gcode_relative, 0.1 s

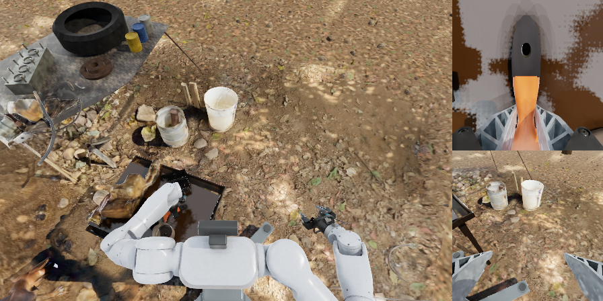R 247 -406 247, 75 28 -60, 36 -93 1, 82. L 302 291 12, -7 16 -99, -90 -44 -1, 18. Camera -89 -24 1336, 52 1 -86, 1 -100 0

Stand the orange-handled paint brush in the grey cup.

T2 G91 G1 X-0.5 Y0.1 Z9.8 A0.0 B0.0 C0.0 S0.0
